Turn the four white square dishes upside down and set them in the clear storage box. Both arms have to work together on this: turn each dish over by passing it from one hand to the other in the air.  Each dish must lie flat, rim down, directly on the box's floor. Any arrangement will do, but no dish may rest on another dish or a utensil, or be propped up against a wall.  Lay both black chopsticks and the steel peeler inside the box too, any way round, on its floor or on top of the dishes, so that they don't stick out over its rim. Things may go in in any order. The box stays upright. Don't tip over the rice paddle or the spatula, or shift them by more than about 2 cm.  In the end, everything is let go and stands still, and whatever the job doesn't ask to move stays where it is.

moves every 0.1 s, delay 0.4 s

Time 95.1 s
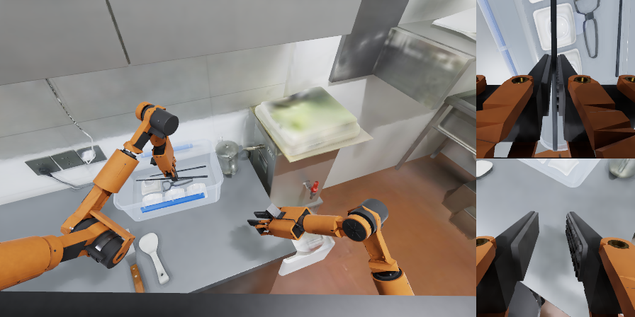C546 R515664343444571544561500579025e602651259 L441669392497598519489481597005e417620311 E500547

L492551529507499501496
L493549521505499501496
L495544515504500501496
L498532511
L498524509
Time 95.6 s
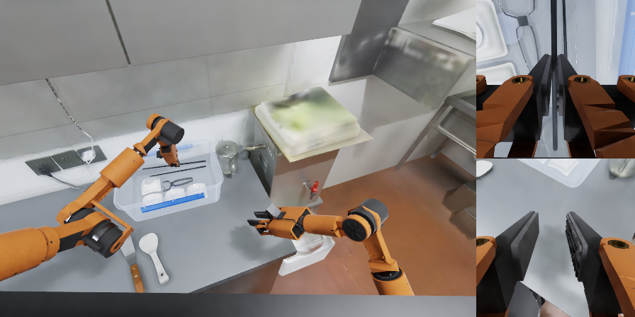C546 R515664343444571544561500579025e602651259 L435687417493593536482463591005e416615314 E500547

L499516508
L500511507
L500508505
L500505504
L500503502
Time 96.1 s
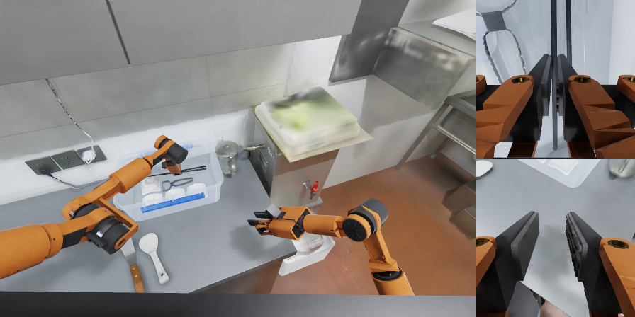C546 R515664343444571544561500579025e602651259 L433705422492592539483460590005e419613316 E500547

L501500501
hold
hold
hold
L500500501500500500514
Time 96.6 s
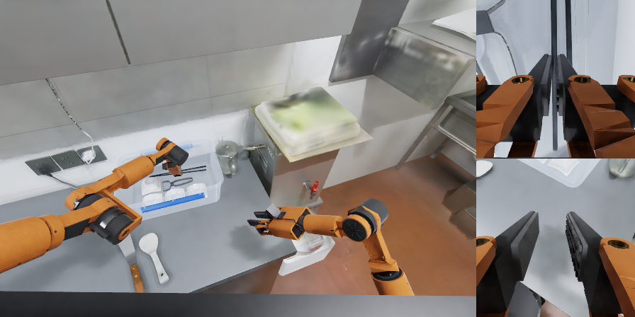C546 R515664343444571544561500579025e602651259 L432707424492592540483460590005e421608318 E500547

L500500501500500500514
L500500500500500500512
hold
hold
hold
hold
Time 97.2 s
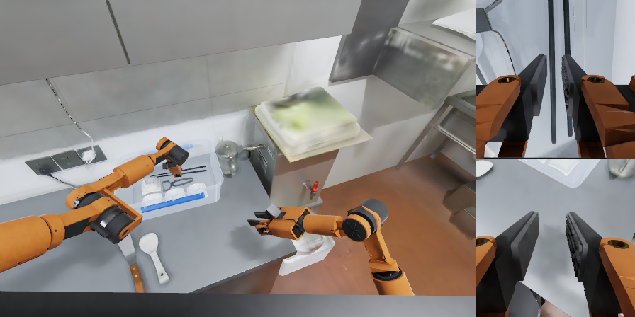C546 R515664343444571544561500579025e602651259 L433706424492591540483459590017e421608318 E500547

L501490495
L502479491
L500468479500501500500
L500456471500503500500
L495456459500508500500
L494457454500511500500
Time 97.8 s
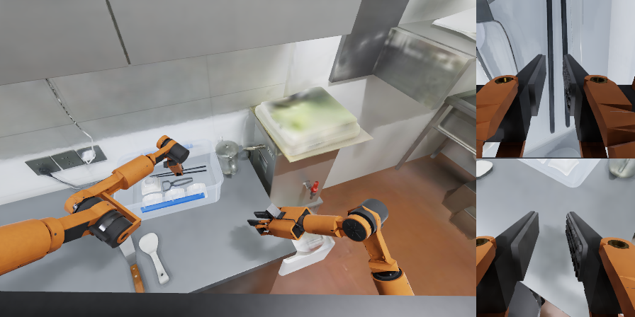C546 R515664343444571544561500579025e602651259 L435702422493591540483460590017e418614315 E500547

L492461450499512501500
L493459451499512500500
L492461453500512500500
L493462455500512500500
L495472465500509500500
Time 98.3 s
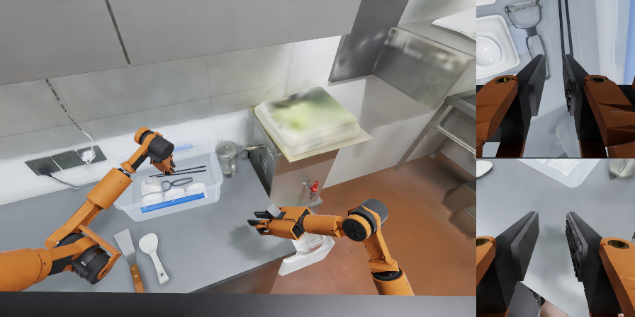C546 R515664343444571544561500579025e602651259 L433677402498591541497459591017e406628302 E500547

L496480477500506500500
L498491488
L499498497e504502499
Le505502499
hold
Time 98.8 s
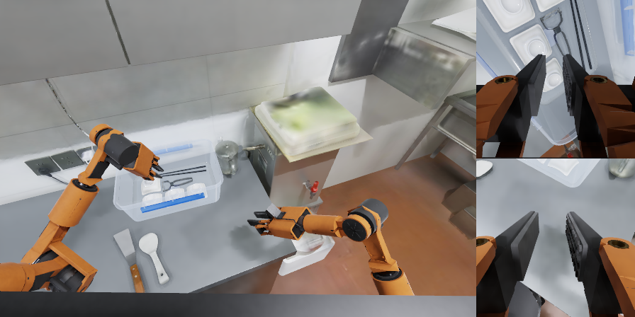C546 R515664343444571544561500579025e602651259 L430660382506591541513459590017e397632296 E500547

hold
hold
hold
hold
hold
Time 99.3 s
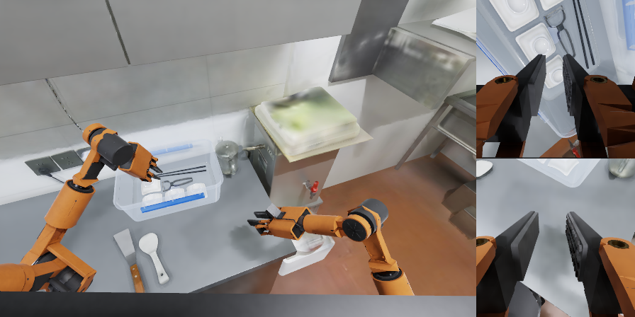C546 R515664343444571544561500579025e602651259 L430659381507591540515459590017e396632295 E500547

hold
hold
hold
hold
hold
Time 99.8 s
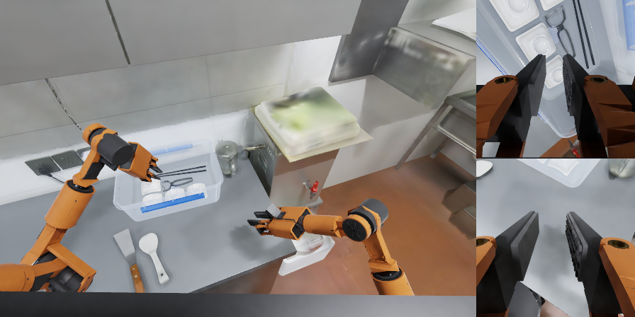C546 R515664343444571544561500579025e602651259 L430659381507591540515459590017e396632295 E500547

hold
hold
hold
hold
hold
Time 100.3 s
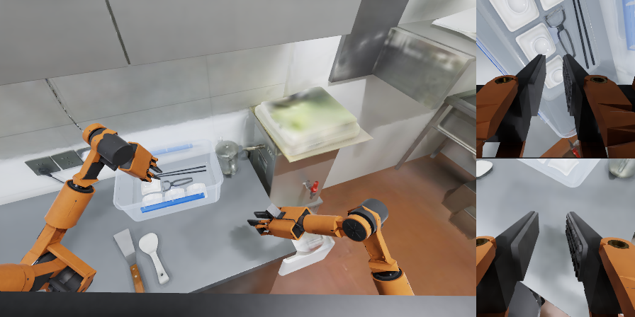C546 R515664343444571544561500579025e602651259 L430659381507591540515459590017e396632295 E500547

done
